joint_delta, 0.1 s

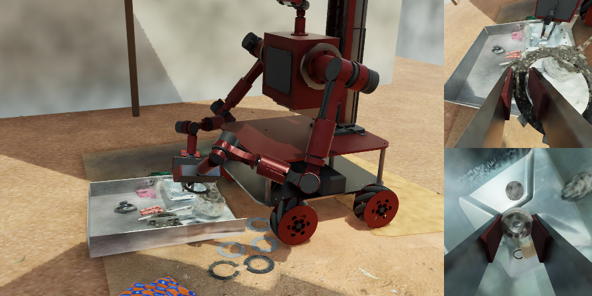R joints 124 -75 -126 -75 39 80 -27, 434 -190 43, 19 27 -95, 82 -57 0, 33. L joints -110 -78 126 -97 -54 65 55, 531 137 229, 18 -76 -63, -98 -7 -19, 18. Camera 949 1676 952, -32 -88 -34, -94 34 0

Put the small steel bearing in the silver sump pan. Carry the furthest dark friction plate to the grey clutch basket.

R499500499504500497499510 L458468540545459531556482
